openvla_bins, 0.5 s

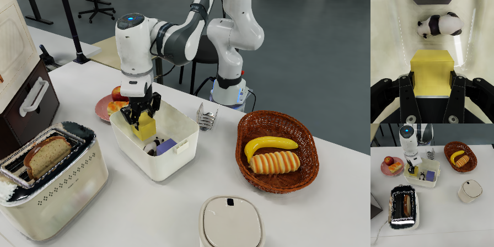R -140 0 848, -2 73 68, -74 44 -50, 54. Camera 626, 0 -76 -65

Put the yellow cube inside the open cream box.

127 142 139 127 128 128 36
